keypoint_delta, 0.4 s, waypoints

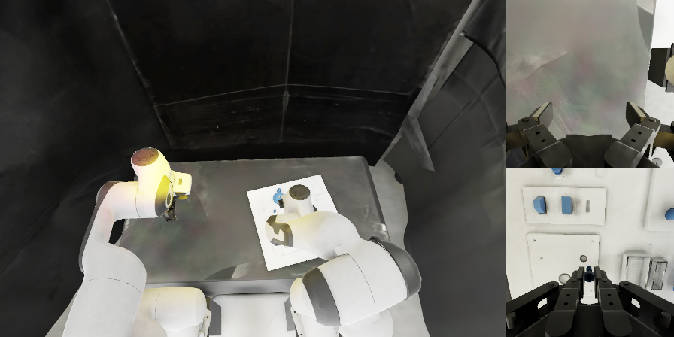R 149 1139 387, 4 100 -6, 96 -2 26, 11. L -297 911 400, -2 100 1, 3 1 -100, 85. Camera 1222, -2 85 52, 100 2 0

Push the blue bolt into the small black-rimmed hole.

R494523502506500502484501495
